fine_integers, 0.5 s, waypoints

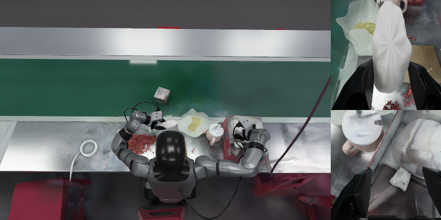R 215 -371 176, 40 22 -89, 47 -88 -1, 61. L 255 38 178, 2 -82 -57, -100 -4 1, 38. Camera -183 35 1167, 47 0 -88, 2 -100 1
21526,-37074,17609,-28539,-7104,-6858,6128,25452,3783,17808,16818,-16047,8628,3821

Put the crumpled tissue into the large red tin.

26236,-22219,20380,-22731,-13750,-8579,6228,25432,3756,17815,16814,-16053,8632,1274
